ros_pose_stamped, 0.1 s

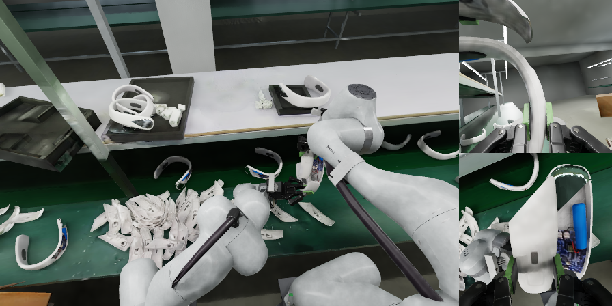R 422 -321 424, 23 7 -97, -26 -96 -13, 46. L 347 -339 280, -29 -83 48, -96 26 -14, 20. Camera -81 21 1073, 64 -4 -76, -10 -99 -3
right_pose: {position: {x: 0.4224, y: -0.3214, z: 0.4235}, orientation: {x: -0.983, y: 0.136, z: -0.107, w: 0.052}}
right_gripper: {position: 0.0464}
left_pose: {position: {x: 0.3473, y: -0.3393, z: 0.2804}, orientation: {x: 0.261, y: -0.439, z: 0.550, w: 0.661}}
left_gripper: {position: 0.0201}

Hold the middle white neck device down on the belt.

right_pose: {position: {x: 0.4170, y: -0.3311, z: 0.4245}, orientation: {x: -0.985, y: 0.135, z: -0.106, w: 0.030}}
right_gripper: {position: 0.0063}
left_pose: {position: {x: 0.3482, y: -0.3403, z: 0.2794}, orientation: {x: 0.261, y: -0.441, z: 0.551, w: 0.659}}
left_gripper: {position: 0.0002}
